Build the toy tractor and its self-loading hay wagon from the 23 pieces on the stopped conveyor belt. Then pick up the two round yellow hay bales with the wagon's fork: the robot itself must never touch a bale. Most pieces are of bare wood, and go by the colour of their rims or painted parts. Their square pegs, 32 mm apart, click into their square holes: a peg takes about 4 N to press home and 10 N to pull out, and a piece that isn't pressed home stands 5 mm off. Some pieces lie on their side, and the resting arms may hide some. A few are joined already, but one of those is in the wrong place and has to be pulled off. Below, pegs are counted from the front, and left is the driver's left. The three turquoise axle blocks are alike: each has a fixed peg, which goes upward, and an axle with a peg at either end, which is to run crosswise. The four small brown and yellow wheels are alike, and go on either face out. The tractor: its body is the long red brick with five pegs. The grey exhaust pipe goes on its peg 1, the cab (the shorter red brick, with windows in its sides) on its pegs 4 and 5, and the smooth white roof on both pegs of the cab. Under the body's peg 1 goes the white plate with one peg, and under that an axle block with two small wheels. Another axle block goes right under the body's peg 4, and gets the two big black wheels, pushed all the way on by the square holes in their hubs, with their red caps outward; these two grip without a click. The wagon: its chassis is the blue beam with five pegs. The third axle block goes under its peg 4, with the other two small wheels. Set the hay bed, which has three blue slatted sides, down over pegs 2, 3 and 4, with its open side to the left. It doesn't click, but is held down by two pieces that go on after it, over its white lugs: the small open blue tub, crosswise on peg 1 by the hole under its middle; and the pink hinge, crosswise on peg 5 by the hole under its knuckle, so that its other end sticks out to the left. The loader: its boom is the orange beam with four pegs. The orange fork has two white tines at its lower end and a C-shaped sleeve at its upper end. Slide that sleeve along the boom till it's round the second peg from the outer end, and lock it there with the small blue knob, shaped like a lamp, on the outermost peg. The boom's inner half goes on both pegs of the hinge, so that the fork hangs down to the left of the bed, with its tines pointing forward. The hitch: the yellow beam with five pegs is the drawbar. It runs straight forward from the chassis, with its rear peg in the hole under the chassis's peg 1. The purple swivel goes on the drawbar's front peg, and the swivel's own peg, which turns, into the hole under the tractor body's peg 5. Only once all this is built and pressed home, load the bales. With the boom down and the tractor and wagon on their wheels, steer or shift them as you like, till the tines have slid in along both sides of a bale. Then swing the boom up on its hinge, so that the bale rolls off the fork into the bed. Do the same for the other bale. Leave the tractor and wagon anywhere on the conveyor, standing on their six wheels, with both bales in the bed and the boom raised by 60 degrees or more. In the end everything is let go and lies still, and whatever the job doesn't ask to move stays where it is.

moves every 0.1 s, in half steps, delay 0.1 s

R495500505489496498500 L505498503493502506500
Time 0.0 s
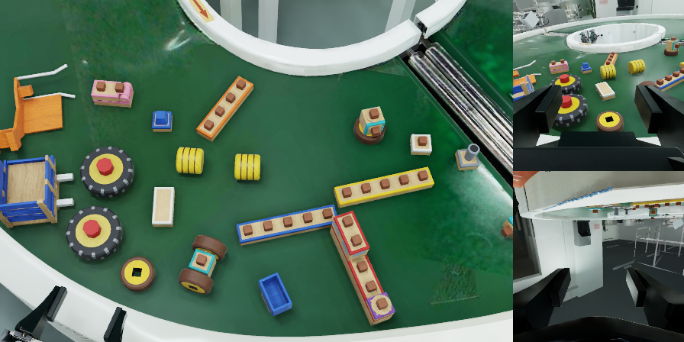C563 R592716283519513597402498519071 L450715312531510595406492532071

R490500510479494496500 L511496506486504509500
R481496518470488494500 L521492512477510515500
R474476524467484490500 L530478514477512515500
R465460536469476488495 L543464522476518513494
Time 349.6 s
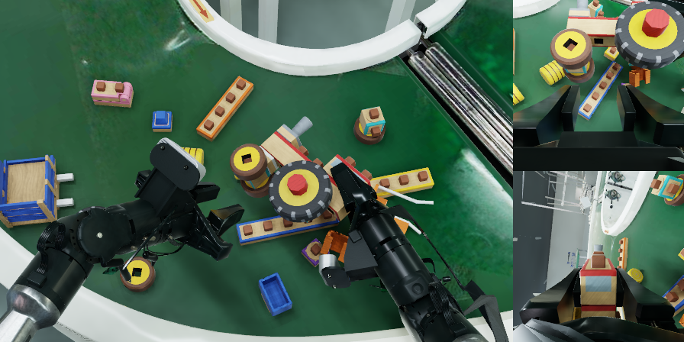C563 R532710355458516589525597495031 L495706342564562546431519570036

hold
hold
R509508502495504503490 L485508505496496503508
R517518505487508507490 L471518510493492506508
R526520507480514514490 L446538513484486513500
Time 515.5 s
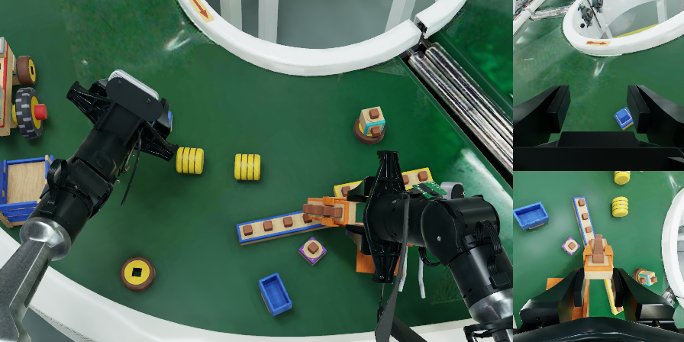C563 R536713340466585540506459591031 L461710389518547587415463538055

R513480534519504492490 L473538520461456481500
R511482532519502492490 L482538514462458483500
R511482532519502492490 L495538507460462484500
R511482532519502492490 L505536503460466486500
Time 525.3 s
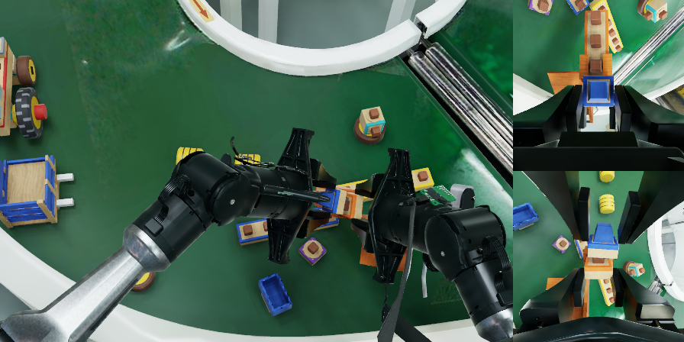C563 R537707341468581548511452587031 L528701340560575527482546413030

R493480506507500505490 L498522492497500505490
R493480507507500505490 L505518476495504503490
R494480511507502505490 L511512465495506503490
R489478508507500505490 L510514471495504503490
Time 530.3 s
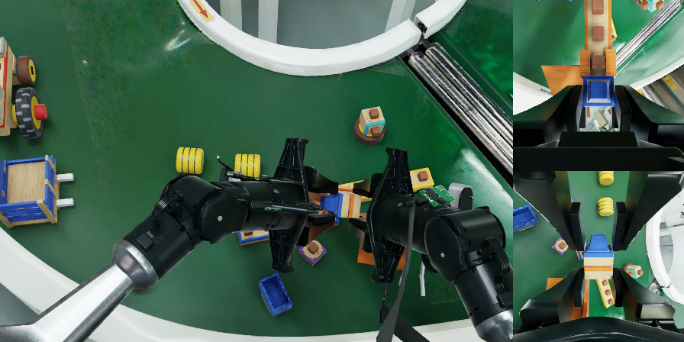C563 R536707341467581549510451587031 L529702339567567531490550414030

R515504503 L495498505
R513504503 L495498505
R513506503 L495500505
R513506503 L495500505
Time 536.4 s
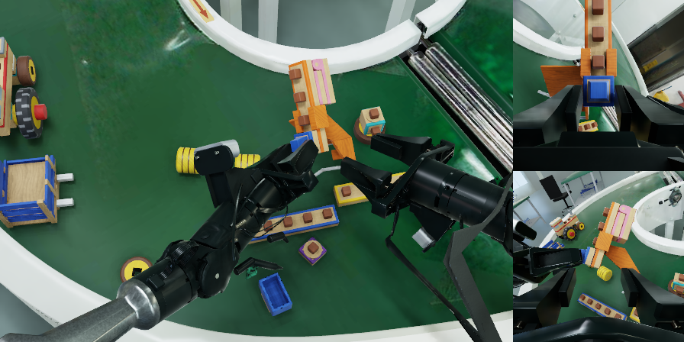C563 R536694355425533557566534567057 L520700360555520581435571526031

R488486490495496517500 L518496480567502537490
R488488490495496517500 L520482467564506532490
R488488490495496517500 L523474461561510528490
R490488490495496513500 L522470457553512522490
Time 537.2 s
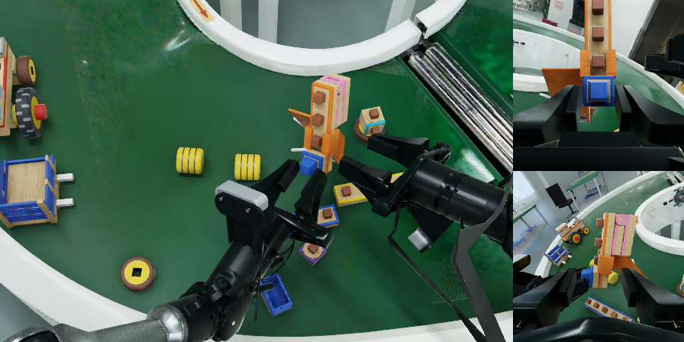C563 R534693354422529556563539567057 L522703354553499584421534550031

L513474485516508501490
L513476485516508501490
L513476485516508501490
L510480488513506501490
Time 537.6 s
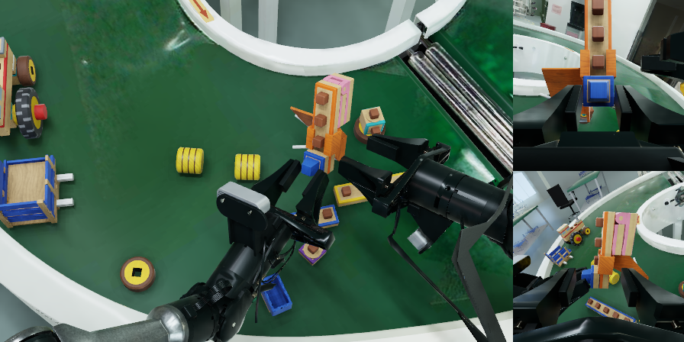C563 R534693354422528556563540567057 L523702354555497584421531553031

L506488491508504500490
L503494495
hold
hold
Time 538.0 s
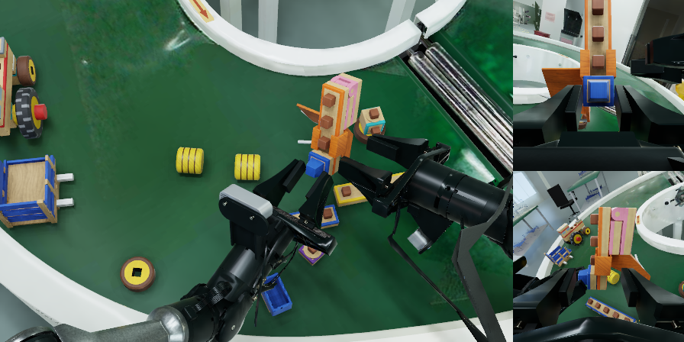C563 R534693354422528556563540567057 L524700353557493582422529556031

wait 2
R485502507498498502500
R472504514499496504500
R465502517499494506500
R474494513501496504500
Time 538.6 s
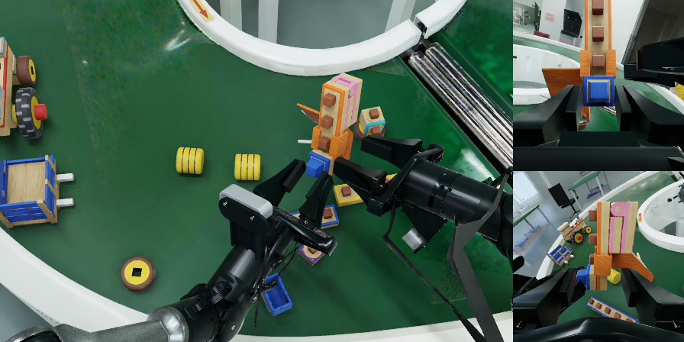C563 R532695355421529554561542567057 L524700353557493582422529556030

R478490513
R480488512
R482488512
R485490515
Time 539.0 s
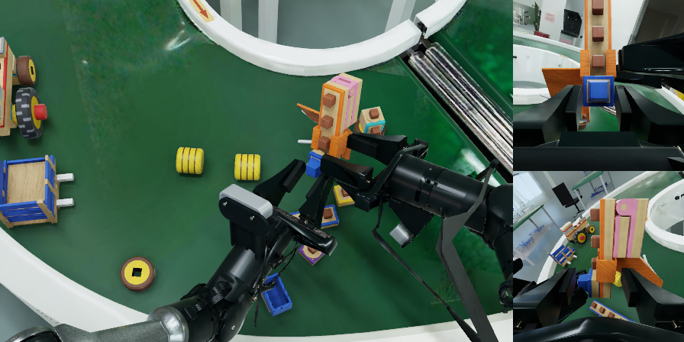C563 R528696357419528552559543568057 L524700353557493582422529556030

R491488514506502501500
R497492515504504501500
R501494516504506499500
R503494516504506499500
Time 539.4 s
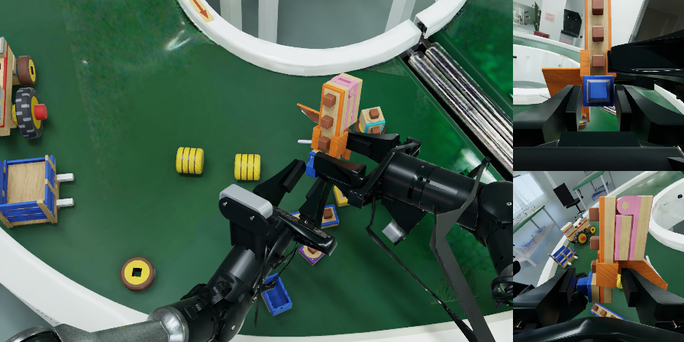C563 R526697358419528552559544568057 L524700353557493582422529556030

R502490512504504499500
R502486508506502499500
R501484506506502499500
R501484506506502499500
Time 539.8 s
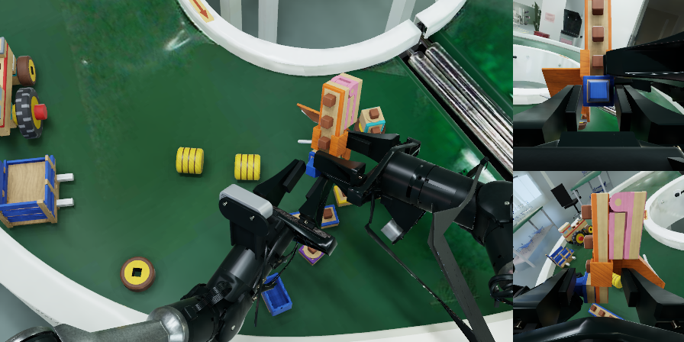C563 R526698359420528553559545567057 L524700353557493582422529556030

R501484506506502499500
R501486506506502499500
R501490504
R500492500
R500496500
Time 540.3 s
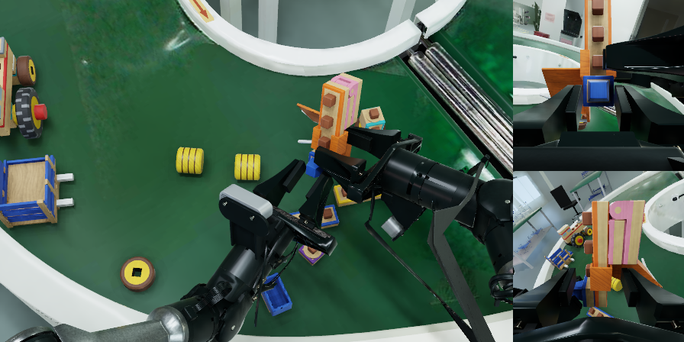C563 R527697360420527554560543567057 L524700353557493582422529556030

R500496498
R500496498
hold
hold
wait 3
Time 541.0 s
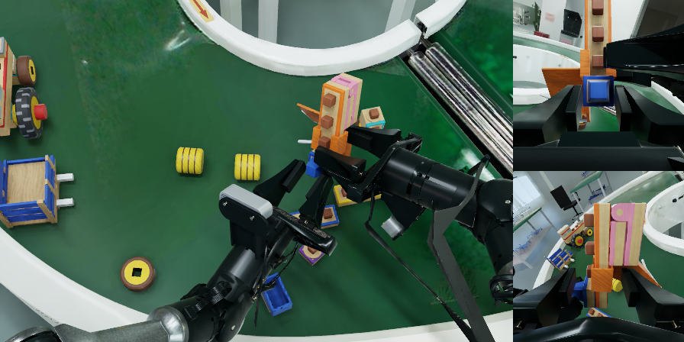C563 R527696360420527554560543567057 L524700353557493582422529556030

hold
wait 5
R500502500500500498460
R500500500500500498460
R500500500498500498460
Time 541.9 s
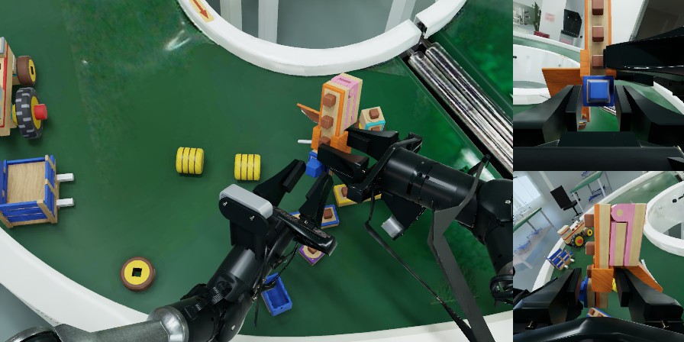C563 R527696360420527554560543567037 L524700352557493582422529556030

R500500498498500500471
R500500498500500500471
R500500500500500500471
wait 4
L500500500498500500517
L500500500500500500517
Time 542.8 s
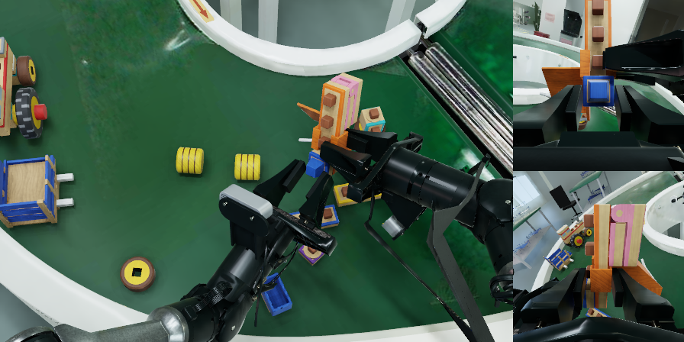C563 R527696360421527554561542567031 L524700352557493582422529556031

L500500500500500500514
hold
hold
hold
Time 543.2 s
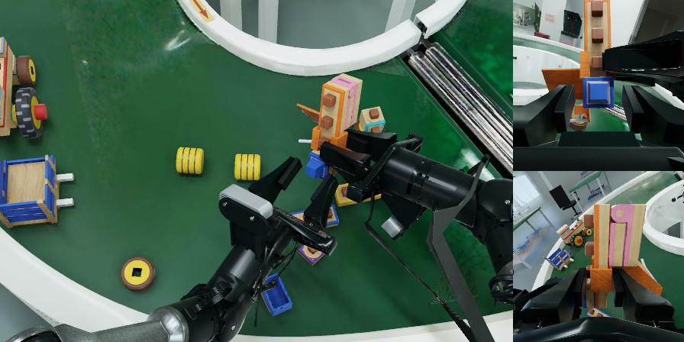C563 R527696360421528554561543567031 L524700352557493582422528556046

hold
L488506480
L473512461498500500500
R504500501503500495490 L470510455
R507502503507500493490 L472508463
R520504508519500482490 L483506479
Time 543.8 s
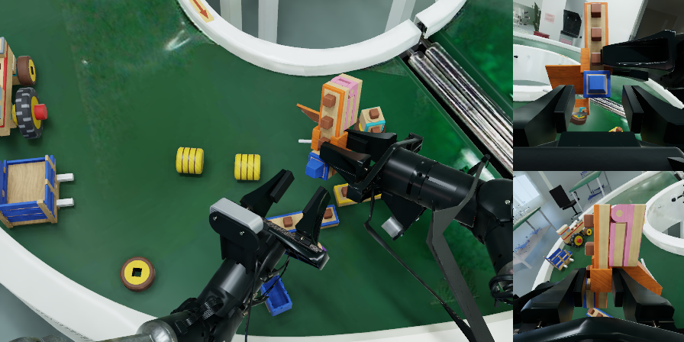C563 R527697360421528554561542567031 L521700347557493582422529556046

R531504512527500472490 L492508489
R546506517537500460490 L497512496
R559508518541502453490 L498512498
R570508520544500448490 L498512498
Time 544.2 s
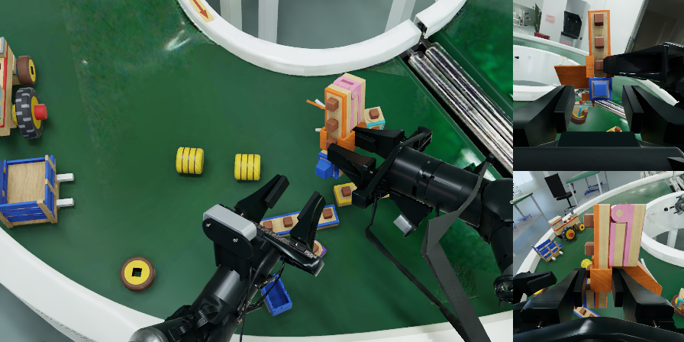C563 R531698361424532557564523573031 L520699345556492582423529556046

R575510519546500446490 L498510498
R581518518543498442490 L500508498
R585522517542498438490 L500504500
R589526514540498437490
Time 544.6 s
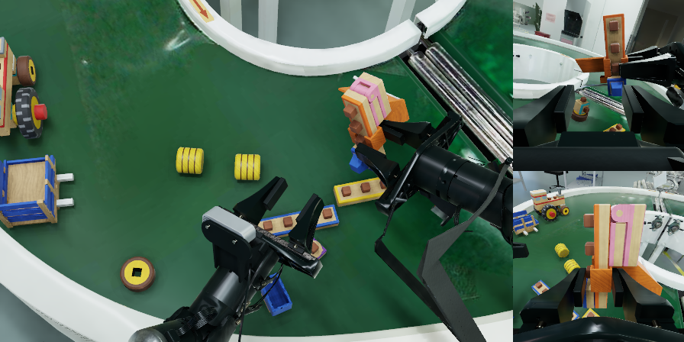C563 R541699363432538563563487577031 L519700345557493582422529556046

R593528514540498435490
R594534511537496433490
R598538510535496432490
R600546508533494430490
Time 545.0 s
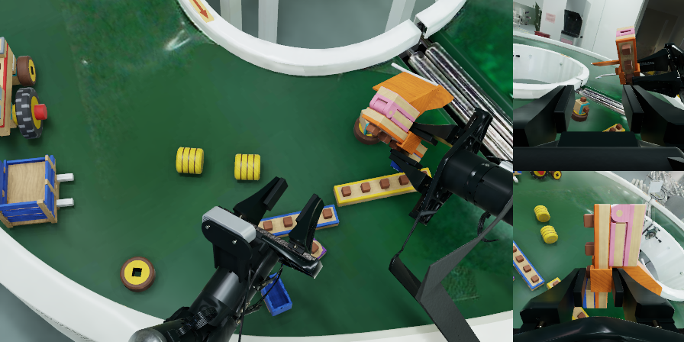C563 R554704364441545567549453574031 L519700345557493582422529556046

R602550508530492428490
R601558506528490427490
R600564502523488426490
R600572500519486425490
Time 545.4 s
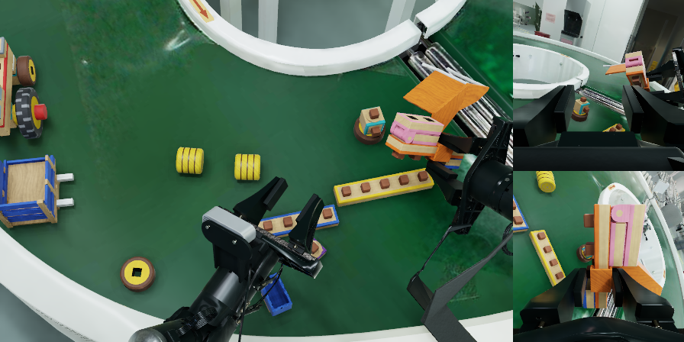C563 R568711363452552571522429567031 L519700345557493582422529556046

R598580498517484425490
R591588496512482428490
R587596494508482431490
R574592493504482440490
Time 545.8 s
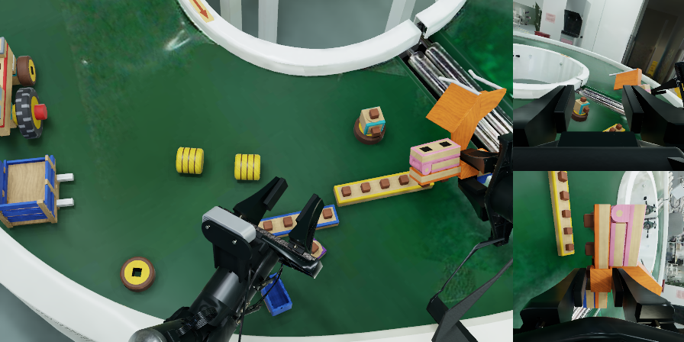C563 R580722362463560571488421560031 L519700345557493582422529556046

R566584493501484447490
R554570493499486455490
R547558492499490464490
R536540495499494474490
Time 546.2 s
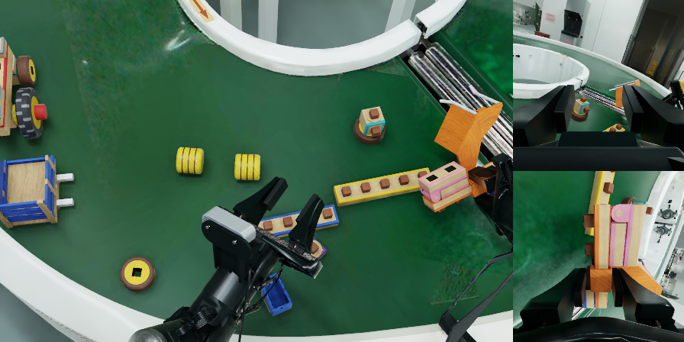C563 R587733360470566569464425556031 L519700345557493582422529556046

R528528498500498482490
R522518499499500486490
R522516499498500488490
R520516500498502490490
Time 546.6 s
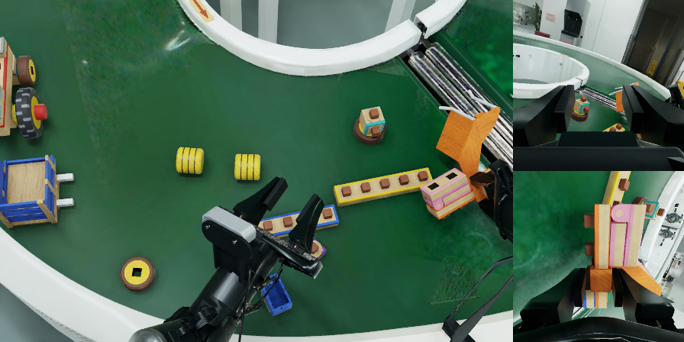C563 R588735360472567569459427554031 L519700345557493582422529556046

R520516500498502490490
R516512501498502492490
R512508500499500494490
R506504499
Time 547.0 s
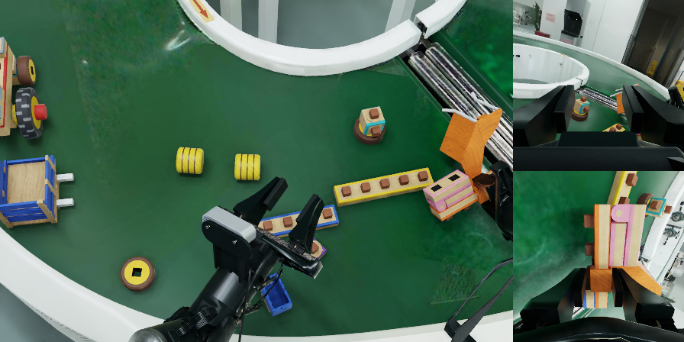C563 R590737360475568568457429555031 L519700345557493582422529556046

hold
hold
hold
R502510502
R502522502498498498490
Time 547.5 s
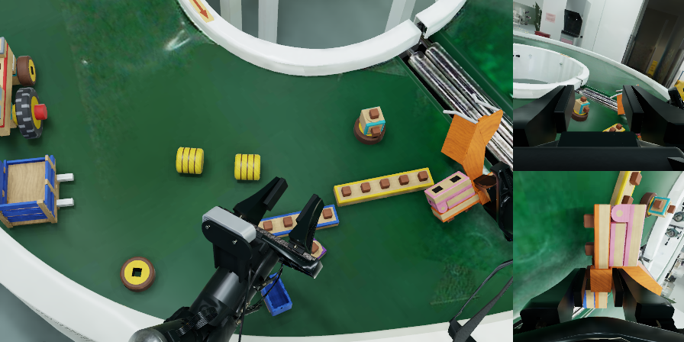C563 R591738360475569568456429555031 L519700345557493582422529556046

R500530500
R497532496496498503490
R498520500
R499510504500500502490
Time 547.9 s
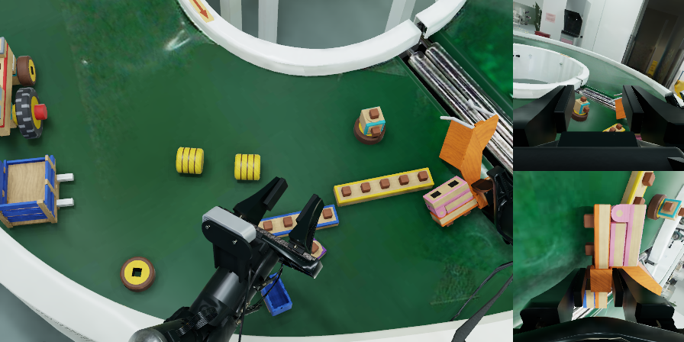C563 R591742359475570567454431556031 L519700345557493582422529556046

R498506502
R496506503
R496504501
R494504499
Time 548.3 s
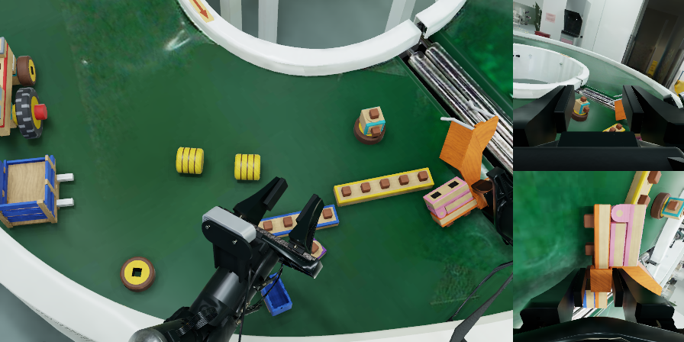C563 R592743360475570567454431555031 L519700345557493582422529556046

R494502499
R493502497
R493502497
R493502497
R493502497
